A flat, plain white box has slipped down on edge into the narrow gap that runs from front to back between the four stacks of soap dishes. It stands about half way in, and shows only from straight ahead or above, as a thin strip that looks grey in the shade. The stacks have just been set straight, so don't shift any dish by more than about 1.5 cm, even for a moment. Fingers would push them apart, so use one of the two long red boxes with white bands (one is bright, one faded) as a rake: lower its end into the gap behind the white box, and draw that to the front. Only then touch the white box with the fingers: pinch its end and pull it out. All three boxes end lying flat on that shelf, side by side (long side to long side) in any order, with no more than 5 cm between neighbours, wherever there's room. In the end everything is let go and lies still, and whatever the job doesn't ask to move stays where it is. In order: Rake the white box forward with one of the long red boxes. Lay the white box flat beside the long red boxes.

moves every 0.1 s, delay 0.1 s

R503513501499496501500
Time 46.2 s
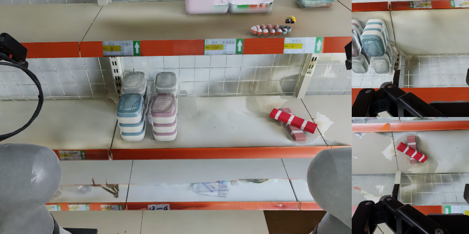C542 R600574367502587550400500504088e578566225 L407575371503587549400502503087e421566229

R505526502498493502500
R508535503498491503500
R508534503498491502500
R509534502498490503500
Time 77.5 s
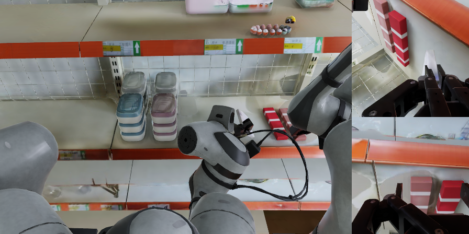C542 R608662401497592538400500494081e607512327 L561663410560553560436577497009e492590271

R509495496500499500507 L527503513500498500491
R507496498 L516503510e508497518
R503499499 L511506508e506498515
L510508505
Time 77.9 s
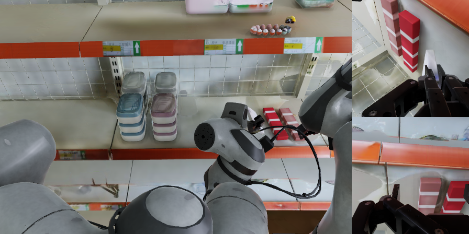C542 R611661400498592538400500493088e608511324 L569664414559553561436577496009e495591278

R497500501 L511508506
L509507506500499501491
L507506505
L504503503
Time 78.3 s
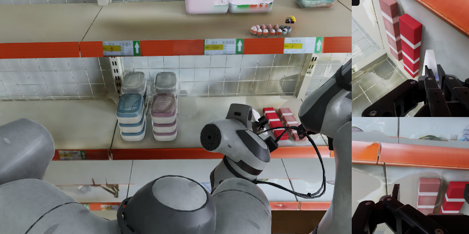C542 R611661400497592538400500493088e608511324 L573666416559553561436576496009e497592281

L502505502
L502506502
L505508502
L504506504
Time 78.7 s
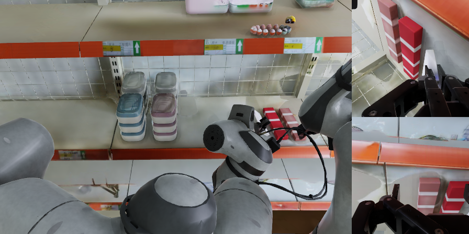C542 R611661400497592538400500493088e608511324 L574668416559553561435576496009e497593283

L502504503
L500502502
hold
hold
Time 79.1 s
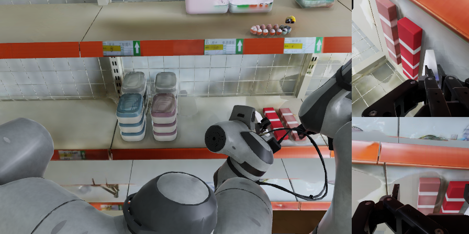C542 R611661400497592538400500493088e609511324 L575669417559553561435576496009e497594284

hold
hold
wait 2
L500500500500500500514
L500500500500500500510
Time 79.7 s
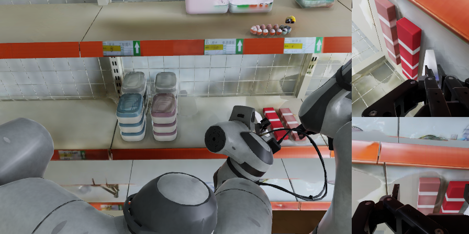C542 R611661400497592538400500493088e609511324 L575669417559553561435576496009e497594284

L500499500500500500510
hold
hold
hold
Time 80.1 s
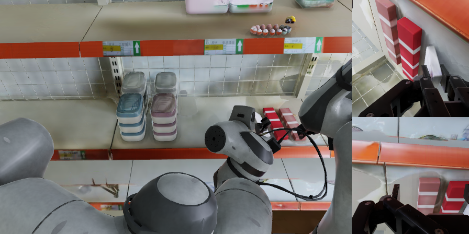C542 R611661400497592538400500493088e609511324 L575669417559553561435576496018e497594284

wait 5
L497500499
L494500499
L490499495
L488498492
L487493484500500500519
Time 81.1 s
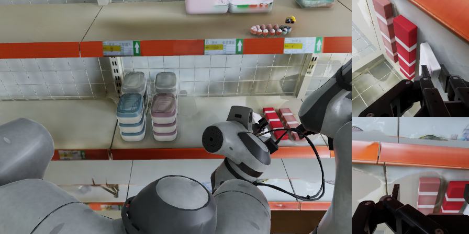C542 R611661400497592538400500493088e609511324 L571669416558554561435576495018e496593280

L486490479500500499519
L479476473500501499540
L471466470501501500539
L473466474500501500540
